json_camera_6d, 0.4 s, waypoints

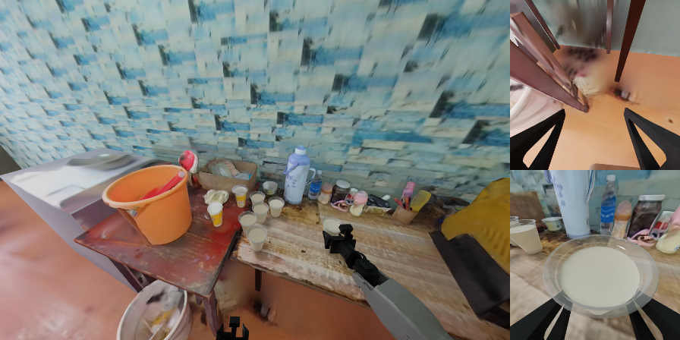R 368 302 687, -3 -24 97, 100 -1 3, 69. L -102 730 662, -10 16 98, 99 11 8, 90. Base. Camera 657, 0 -88 -48
{"right": {"position": [0.368, 0.302, 0.687], "rotation": [-0.005, -0.970, -0.244, 1.000, -0.012, 0.029], "gripper": 0.069}, "left": {"position": [-0.102, 0.730, 0.662], "rotation": [0.100, -0.981, 0.165, 0.990, 0.114, 0.080], "gripper": 0.090}, "base": [0.000, 0.000, 0.000]}

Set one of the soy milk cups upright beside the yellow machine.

{"right": {"position": [0.526, 0.303, 0.690], "rotation": [0.055, -0.968, -0.245, 0.975, 0.106, -0.197], "gripper": 0.065}, "left": {"position": [-0.102, 0.730, 0.662], "rotation": [0.100, -0.981, 0.165, 0.990, 0.114, 0.080], "gripper": 0.090}, "base": [0.000, 0.000, 0.000]}
